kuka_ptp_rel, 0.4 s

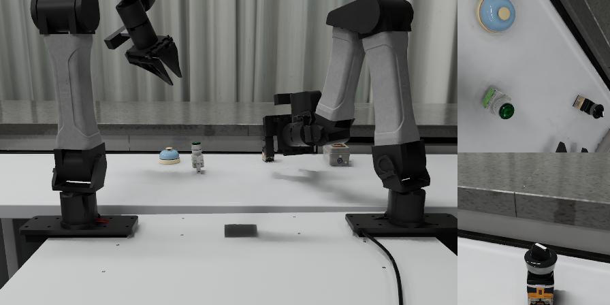R joints 32 103 26 65 16 3, 375 -109 48, 94 28 -21, 28 -96 1, 74. L joints -11 88 95 -67 13 -61, 323 157 249, 43 -31 -85, 62 -59 52, 30. Camera -742 17 307, 97 1 -23, 1 -100 -1

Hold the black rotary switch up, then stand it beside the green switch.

R: PTP_REL {A1 -1.59, A2 10.00, A3 9.24, A4 1.22, A5 -0.46, A6 -0.53}
L: GRIP(31.1)
